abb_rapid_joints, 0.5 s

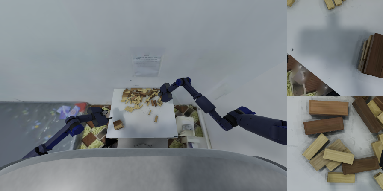R joints -58 77 55 -65 42 72 -75, 493 -165 134, 4 33 -94, 99 9 7, 67. L joints 90 66 -53 -105 -23 53 17, 313 282 180, 35 -42 -83, -80 -59 -4, 68. Base. Head 0 63. Camera 94 -1 964, 45 -1 -89, -1 -100 1
T_ROB_R: MoveAbsJ [-58.2,77.3,55.0,-64.9,42.0,72.0,-74.9], vmax, fine, tool0;
T_ROB_R: g_MoveTo 66.9;
T_ROB_L: MoveAbsJ [89.8,66.0,-52.9,-104.9,-22.5,52.8,17.1], vmax, fine, tool0;
T_ROB_L: g_MoveTo 67.6;
Set_base [0.0,0.0,0.0];
Set_head [-0.1,62.9];

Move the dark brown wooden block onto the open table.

T_ROB_R: MoveAbsJ [-51.2,88.5,52.4,-41.9,37.7,69.4,-89.7], vmax, fine, tool0;
T_ROB_R: g_MoveTo 65.9;
T_ROB_L: MoveAbsJ [88.9,63.6,-44.3,-108.2,-27.2,58.2,25.2], vmax, fine, tool0;
T_ROB_L: g_MoveTo 66.5;
Set_base [0.1,0.0,0.2];
Set_head [0.0,62.7];
